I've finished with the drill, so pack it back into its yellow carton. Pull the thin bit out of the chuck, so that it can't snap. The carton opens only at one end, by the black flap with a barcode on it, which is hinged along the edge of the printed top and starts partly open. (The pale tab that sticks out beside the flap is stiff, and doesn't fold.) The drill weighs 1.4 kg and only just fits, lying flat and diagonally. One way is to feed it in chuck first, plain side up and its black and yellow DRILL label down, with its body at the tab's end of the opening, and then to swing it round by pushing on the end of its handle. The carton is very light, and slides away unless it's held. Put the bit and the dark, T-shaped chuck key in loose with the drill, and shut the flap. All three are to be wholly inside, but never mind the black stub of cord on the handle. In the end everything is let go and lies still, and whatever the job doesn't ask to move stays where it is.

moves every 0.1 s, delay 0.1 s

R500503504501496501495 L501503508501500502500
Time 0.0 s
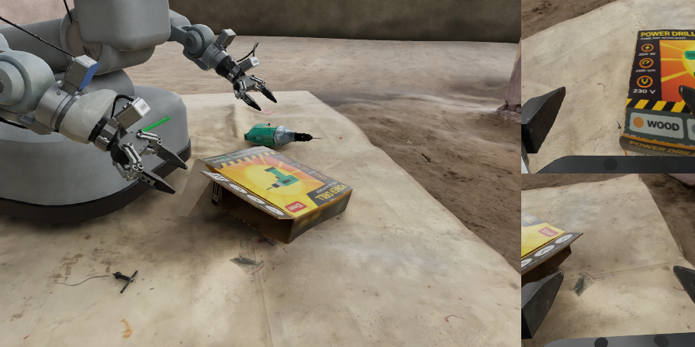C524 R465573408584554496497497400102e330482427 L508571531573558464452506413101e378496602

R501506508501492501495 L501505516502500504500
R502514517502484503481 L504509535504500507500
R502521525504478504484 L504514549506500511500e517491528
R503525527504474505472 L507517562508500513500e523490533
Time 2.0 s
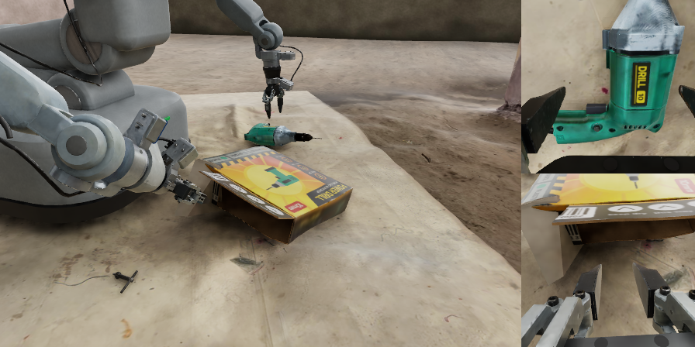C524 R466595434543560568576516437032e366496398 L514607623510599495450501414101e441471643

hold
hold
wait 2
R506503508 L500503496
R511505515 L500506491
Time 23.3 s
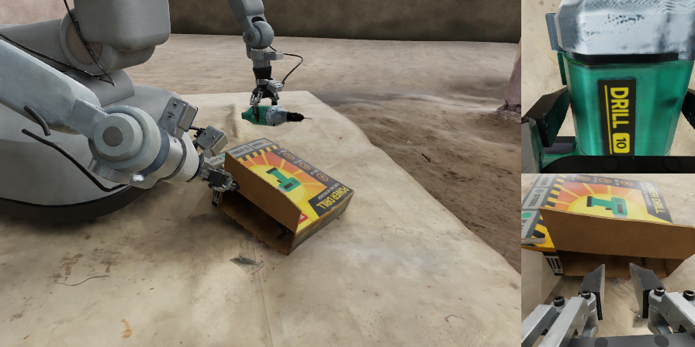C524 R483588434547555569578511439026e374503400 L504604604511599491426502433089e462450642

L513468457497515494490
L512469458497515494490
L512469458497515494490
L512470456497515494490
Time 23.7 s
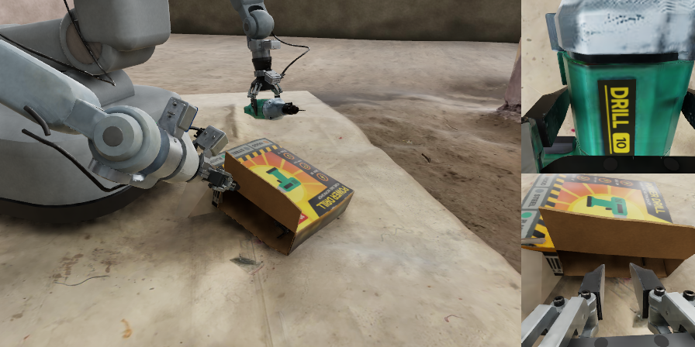C524 R483588434547555569578511439026e374503400 L504593587513598484413504452089e463445642

L512471454497516494490
L512473453497516494490
L512475452496516494490
R499493503 L511477451496516494490
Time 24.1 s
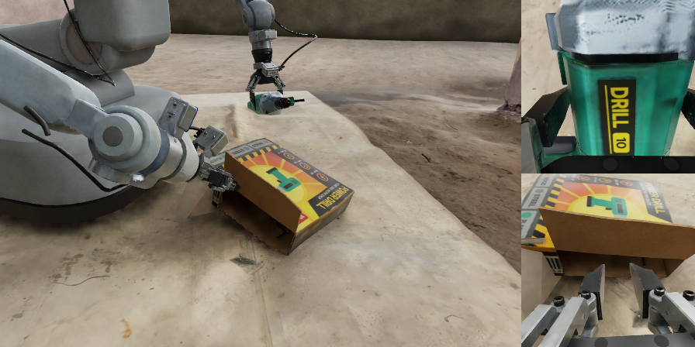C524 R483588434547555569578511439026e373502400 L504585571513597478404506472089e463446642

R497486506498499500500 L512478451496516494490
R495476510497498499500 L512479449496516494490
R494469513496498499500 L513481448496515493490
R494467516496498499500 L513483448495515493490
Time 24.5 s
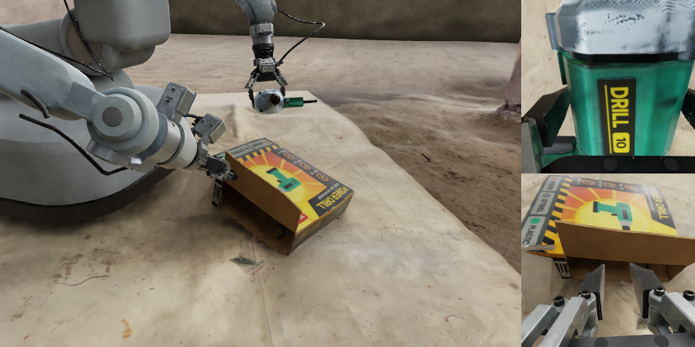C524 R481583437546557568579509439026e370499398 L504579554511595472401510494089e463456641

R494465516497497499500 L512484448495516493490
R493466517497497499500 L512486448496516493490e506543487
R494466515496498499500 L510488447496516494490e510544483
R493466517496498499500 L510487445495516495490
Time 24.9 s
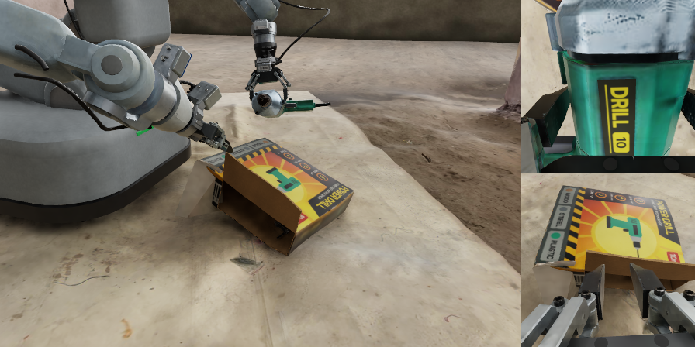C524 R479570443544560567580506441026e365490394 L504577535508593465403515517089e465471637

R493466516496497498500 L514488447496516493490
R493466516497497499500 L513489448496516493490
R494466516497498499500 L511489448495516494490
R494466516496498499500 L511490456496513495490
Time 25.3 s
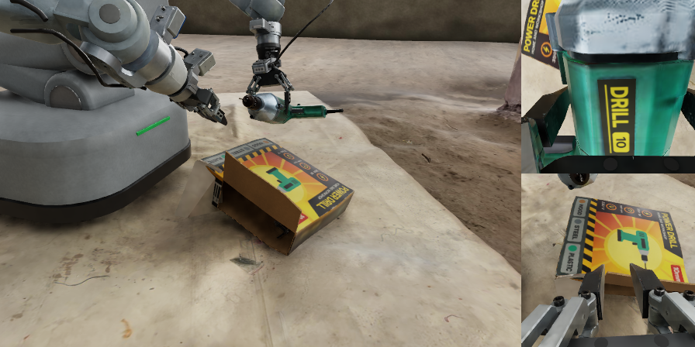C524 R476559448543562565582503442026e362483392 L504575518505592461409520536089e471485629

R493466516496497499500 L512490464497511495490
R494472513497497499500 L511491476498507496490
R496478511497498499500 L511492482498504496490e504510489
R498489505 L511493491498502497490e500507495
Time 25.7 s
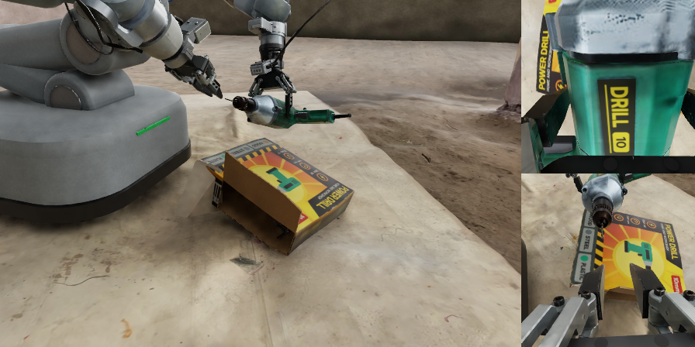C524 R473546454542566563583500445026e360476389 L504574505501591458417524550089e478492620

R499495502 L509492493497500498490
L509493497
L510493497
L510492496499499497490
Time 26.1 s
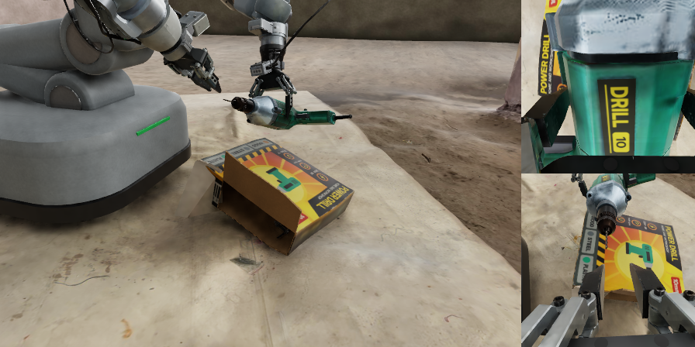C524 R473544455542566562584499445026e359475389 L504574504500590457418525551089e478494619

L510492496499499497490
L510492495498500498490
L508491494498500498490
L509491495498500497490
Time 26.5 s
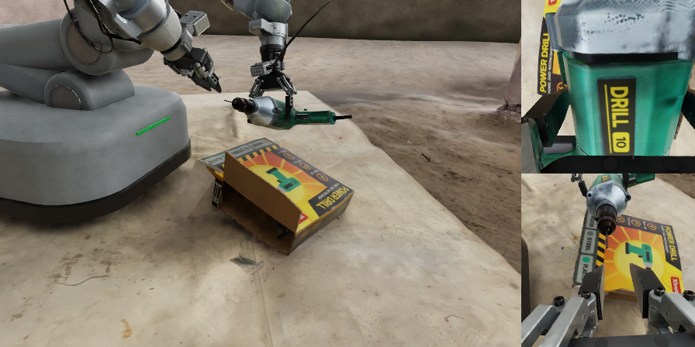C524 R473544454542566562584499445026e359475389 L504575504500590457418524551089e478494619

L511491495498500497490
L510491495498500497490
L510491495498500497490
L510492496498500497490
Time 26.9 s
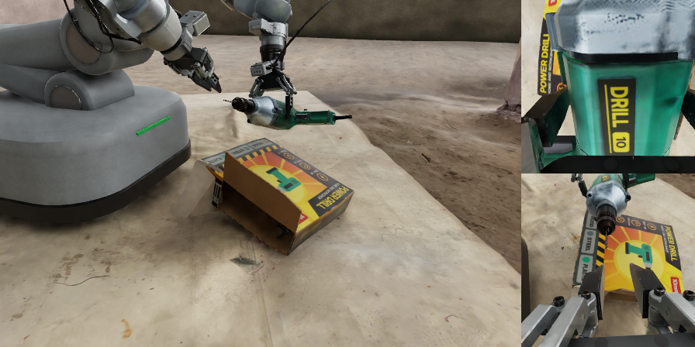C524 R473544454542566562584498445026e359475389 L504574504500590457418525551089e478494619

L510492496498499497490
L510492496498499498490
L508492496
L509492496
L510492496499500497490
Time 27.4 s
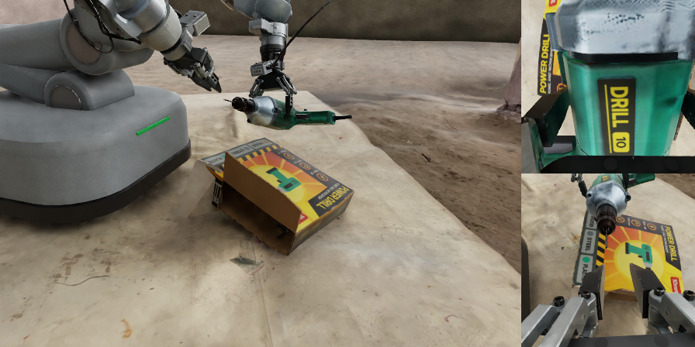C524 R473544454542566562584498445026e359475389 L504574504500590457418525551089e478494619

L510492496499500497490
L510491495498499497490
L509492495498499497490
L509492495498500498490
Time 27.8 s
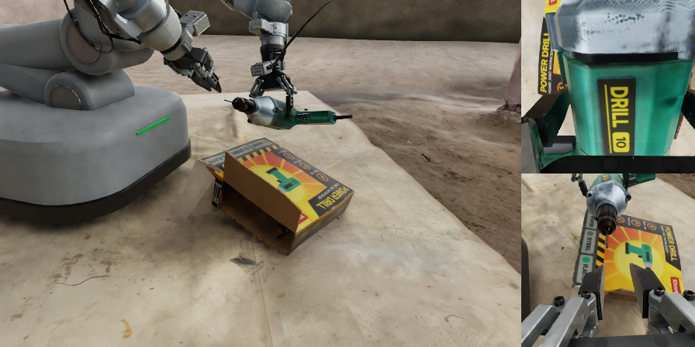C524 R473544454542566562584498445026e359475389 L505574504501590457418525551089e478494619

L508492495
L509492495498500498490
L511491495498499497490
L511491495498499497490
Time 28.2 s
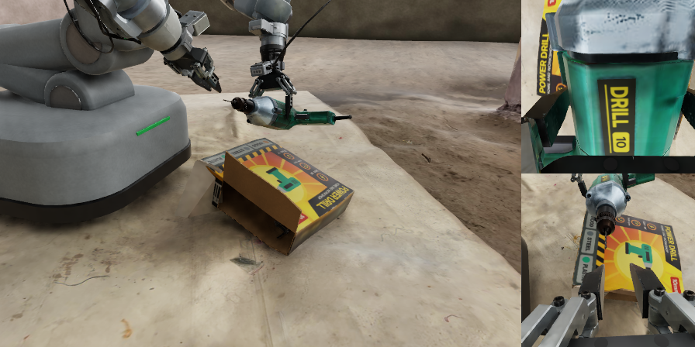C524 R473544454542566562584498445026e360475389 L504574504500590457418524551089e478494619

R502504505 L510491495498499497490
R503508510501500499500 L510491495498500497490
R503512515 L509491495498500497490
R504514517502501500500 L509492495498500497490
R505514518502501500494 L509492496498500497490
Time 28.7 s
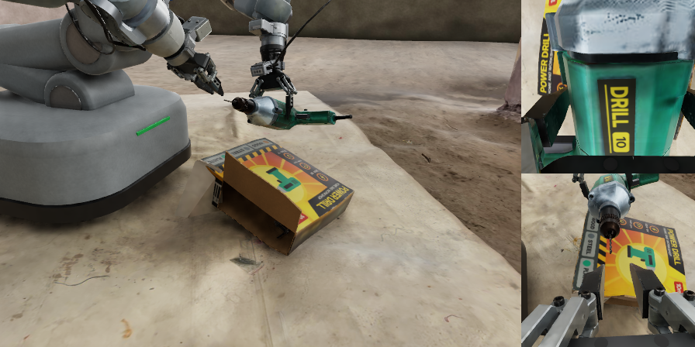C524 R474547459543565563584498445026e361478390 L505574504500590457418525551089e478494619

R506514517501501499494 L509492496498500497490
R508511516501500500494 L509492496
R509509515 L508491495
R509506512 L508491495
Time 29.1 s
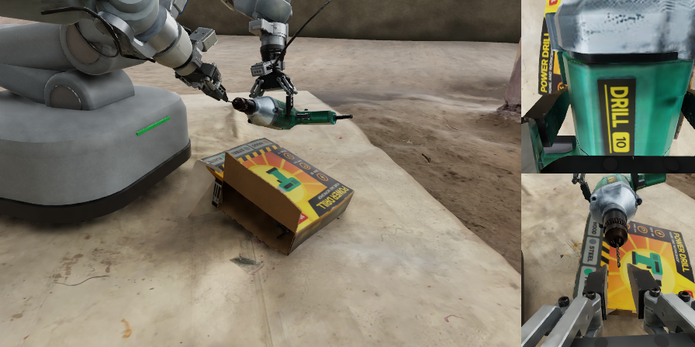C524 R476551465543564564583498445021e363485392 L505575504501590457418525551089e478494619

R507505510 L507493496
R504503505e505502498 L507494497
R501502502e503498497 L507494497
L507494497
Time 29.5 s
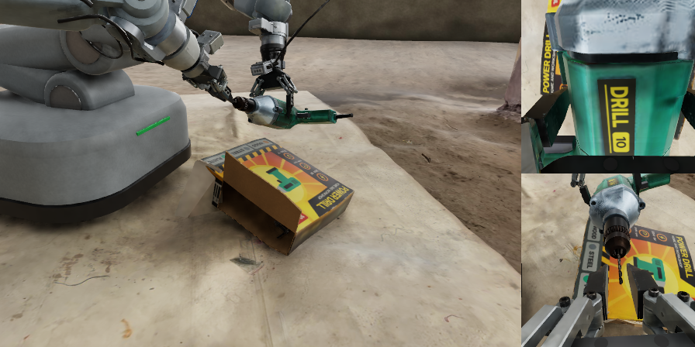C524 R479553469543564564584499445020e366489393 L505574503501590457418526551089e478494619

L507494497
L506495497
L504497498
L502498499
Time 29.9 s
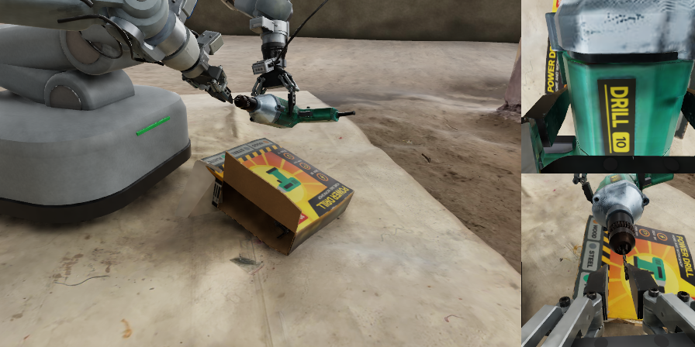C524 R478553469543564564584499445020e366489393 L506573503502590456418527551089e478493619

L501499499
L501499499
R502499499 L501499499
R504497498500501500500 L501499499
R504496499500502500493
R505495499501502499493
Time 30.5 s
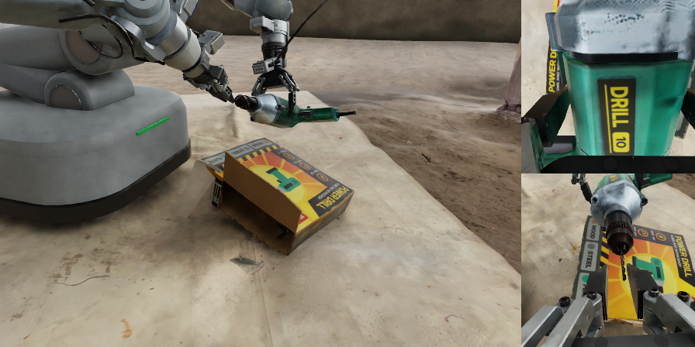C524 R479553468543564564583499445020e367489392 L507573503503590456418527551089e478493619

R503496500501501499483
R501499500500500500486e501497497
R500500500500500500493e501497497
hold
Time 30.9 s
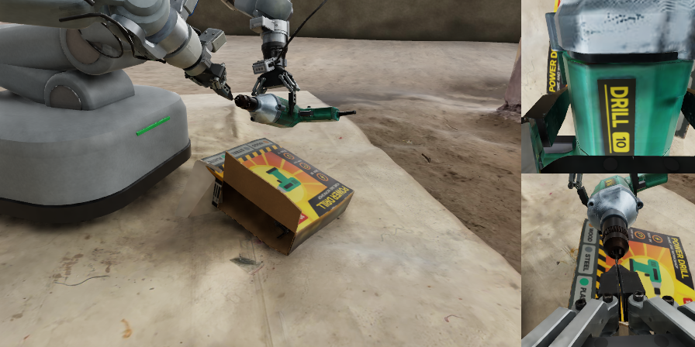C524 R481552468545563563582498443003e367489392 L507573503503590456418528551089e478493619

hold
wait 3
R497498496
R494496491
R491494487
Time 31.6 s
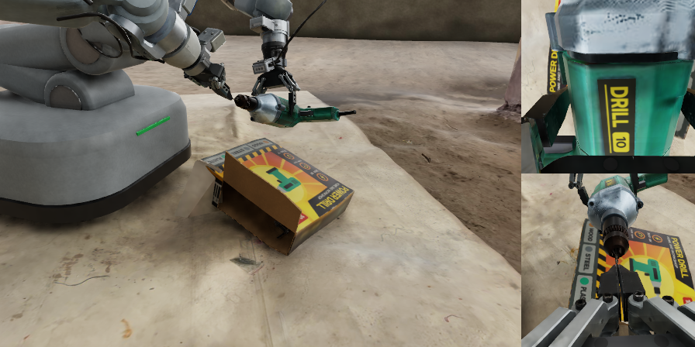C524 R480551467545563563582499443003e366487392 L507573502503590456418528551089e478493619

R490493485
R489493485
R489493485 Le496505499
R487493483e491469492 Le496506498
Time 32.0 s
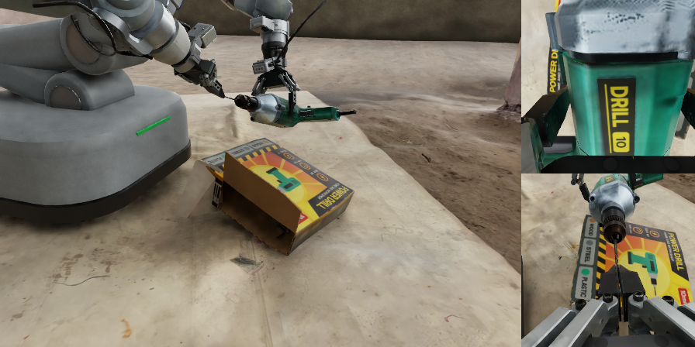C524 R476549461545563563582499443003e362478389 L507572502503590456418528551089e478494619

R486492480e489467494
R488500477500500500498 L495500500499499503490
R490508477501501501498 L495498498498498505490
R494523472503502502498 L494493495495495510490
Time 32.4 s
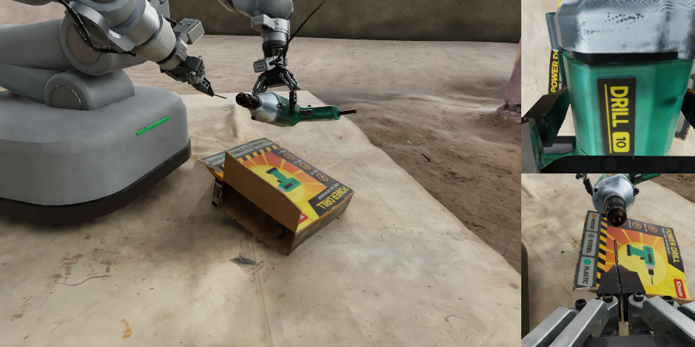C524 R471547454545562564583499444003e359469388 L507571502502589454417527549089e476495619

R497533470505502502498 L492491493493493513490
R497540466505502502498 L491488491491491516490
R497541466505502502498 L490486490490490519490
R498542466505503502498 L491485489490490519490
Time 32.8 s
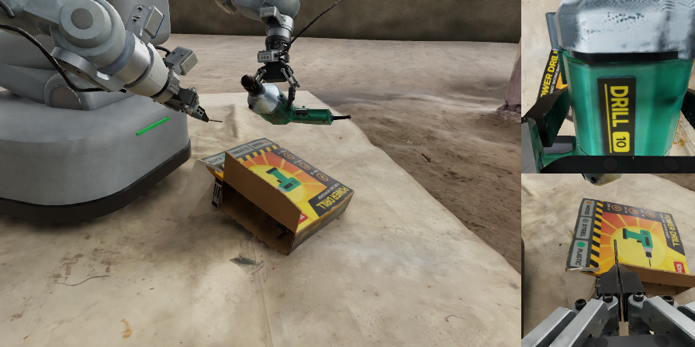C524 R469559443545559568582504443003e359473389 L503565497490582444408515538089e474496620

R499542466505503502498 L490485490490490519490
R502543469505503503498 L488485490490490520490
R505544471505502503498 L488486490490489520490
R509545476505502502498 L489485489489489520490
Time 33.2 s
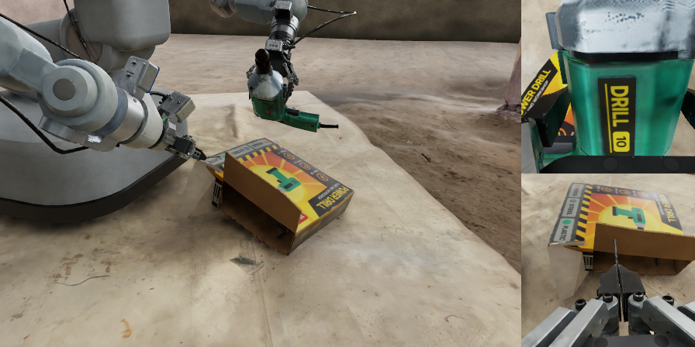C524 R469575432545554571580511441003e364485392 L500557492480569430403494523089e469500619

R512547478505503502498 L487485489489490520490
R516547484506503502498 L486484489489490520490
R518547486506503502498 L486484488489490520490
R521546490506503502498 L486483488489490520490
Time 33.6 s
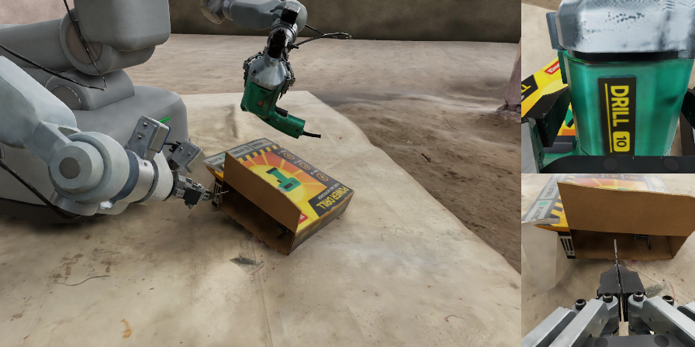C524 R474592426545549574579517441003e376502398 L497549486476551417405472510089e462504619

R522546492506502503498 L485483488488491521490e482506501
R522546494506502503498 L485482488488491521490e483503503
R523545493506503503498 L484483488488491520490
R517536494504503503498e571510513 L483482488488491520490
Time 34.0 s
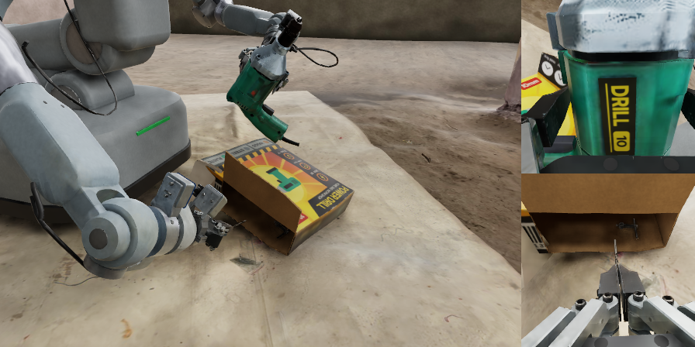C524 R483610425546543578577524441003e398514405 L495541481479531407415448503089e454507619

R512527494503503503498 L484479487487491520490
R502515494 L484478487487491520490e477503501
R501506497 L482476487487491520490e479501503
R498502498 L481477487487491520490
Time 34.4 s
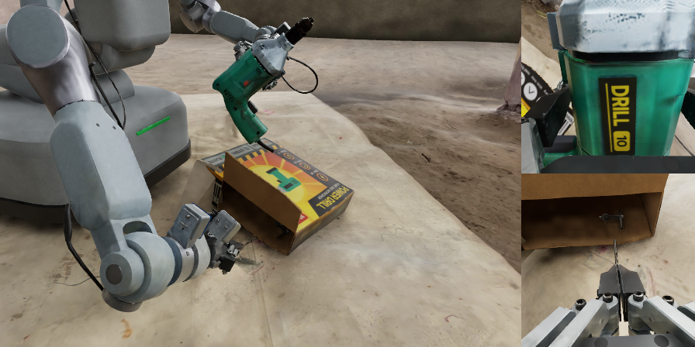C524 R487618424547541578575528440003e419516410 L493534476488511401431428500089e444511617

L480476486486491520490
L483475487487492518490e474504496
L486476489488493516490e480501498
L486482492491496511490
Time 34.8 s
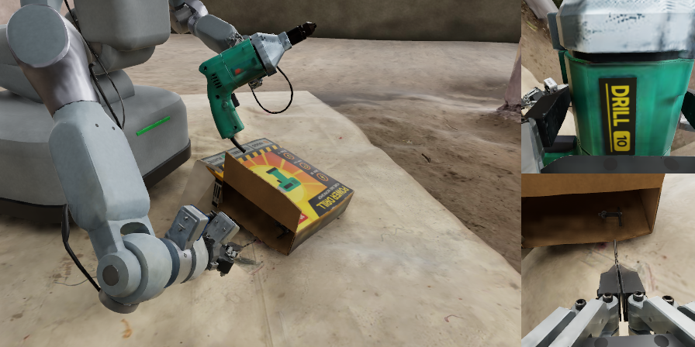C524 R487619423547542578575528440003e420516410 L490527472502495400451413503089e434513616

L486486494493498508490
L491489497495500504490
L492489498496501502490
L493490499496501501490
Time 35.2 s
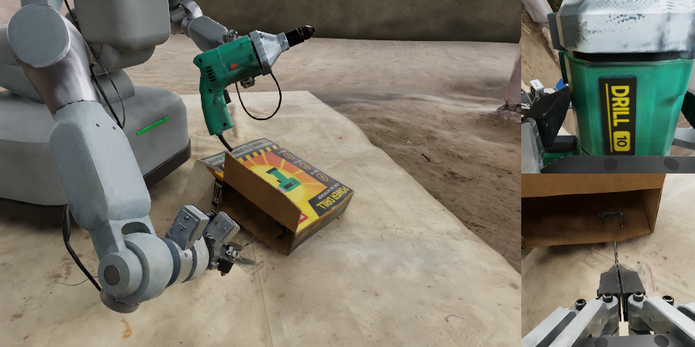C524 R487619423547542578575528440003e420516410 L488526471507491401458409505089e430514615

L493490499496501501490
L493490499497501501490
L493491499497501501490
L493490499496501501490
L493491499496501501490
L493491499496501501490
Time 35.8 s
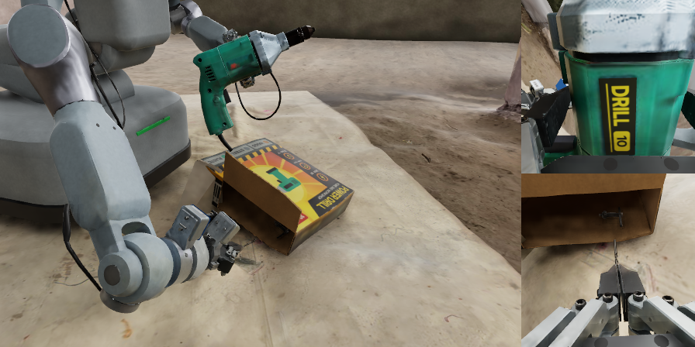C524 R487619423547542578575529440003e420516410 L488526471507491401458409505089e429513615

L493492499497501501490
L493492499497501501490
R506501505499501498498 L493492499497501501490
R513503510498502497498 L493491499497502500490
R521505519497503495498 L493491499497502500490
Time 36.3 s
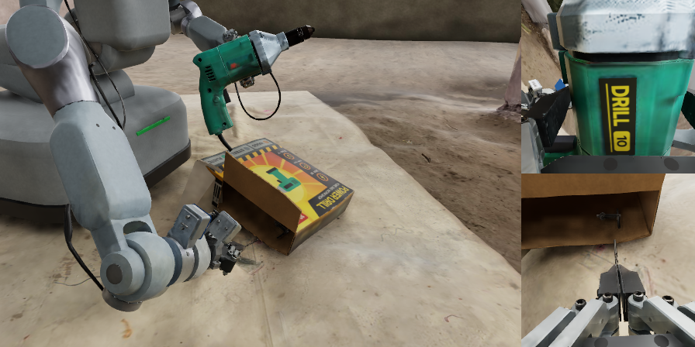C524 R489619424548542577575527439003e418517411 L488525470507491401459409506089e429514615

R528506524497504494498 L494492499497501500490
R529506529497503494498 L495493499
R530507528497503495498 L495493499
R527507527499503496498 L495494499
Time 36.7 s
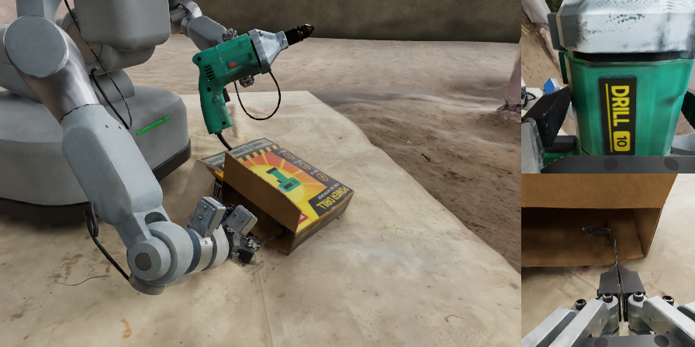C524 R500622433555541572573518434003e416520415 L488525471507490401458409506089e429513615

R525508528 L495494499
R523508524 L495494499
R522508519 L495494499
R515507514 L495494499
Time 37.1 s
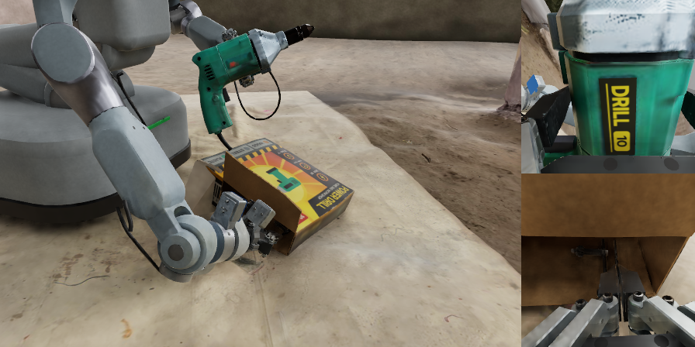C524 R510625444558540571572516433003e422522420 L488525470507490401458409507089e429514615

R511506511e513500508 L497496499
R505504504499501500514 L498497500
R502502501499500500508 L498498500
R499501499500500500506 L498498500
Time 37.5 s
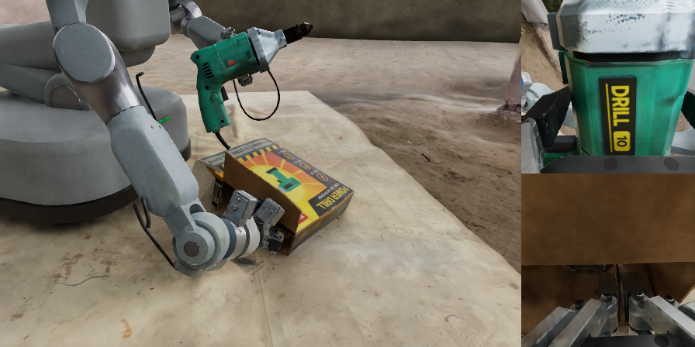C524 R514627448558540571572515433007e427522424 L487524470506489401458409508089e429514615

L499498500
L499498500
R502499499 L499498500
R497496493 L499498500
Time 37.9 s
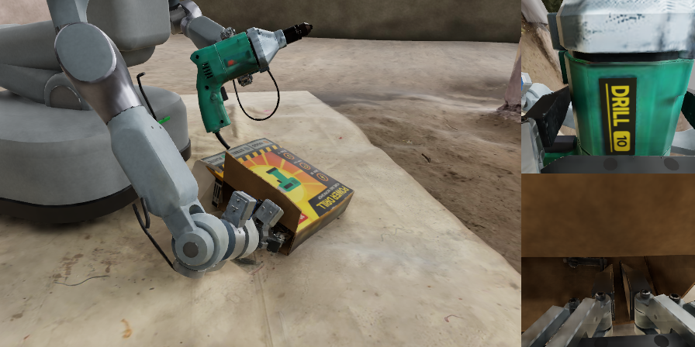C524 R513627448558540571572515433010e427522423 L487524470506488401459409508089e429514615

R491494488 L499498500
R484493482 L499498500
R482491481
R476486475
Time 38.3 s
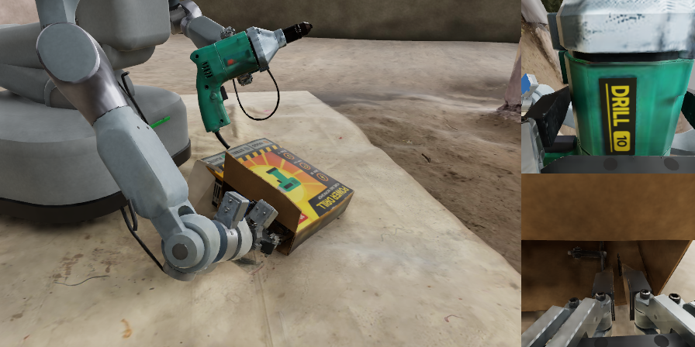C524 R509625443558540571572515433010e421521420 L487523470506488401458409508089e429514615

R469482469
R465477469502500501500
R467471473504501502500
R472461485509502504512
